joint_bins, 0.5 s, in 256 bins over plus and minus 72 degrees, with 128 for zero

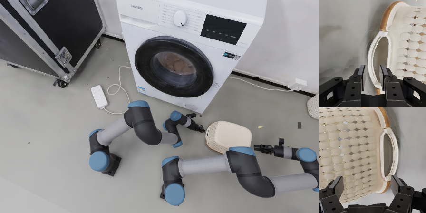R joints -243 -29 37 -44 -69 -78, 479 -714 105, -3 84 -54, 6 -54 -84, 68. L joints -231 -39 99 -202 -118 293, 484 -331 42, 6 -83 -55, 0 -55 84, 22. Camera 61 -133 1214, 39 15 -91, 36 -93 0

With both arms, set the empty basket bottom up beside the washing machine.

126 125 128 132 127 126 254 124 107 141 135 131 125 255
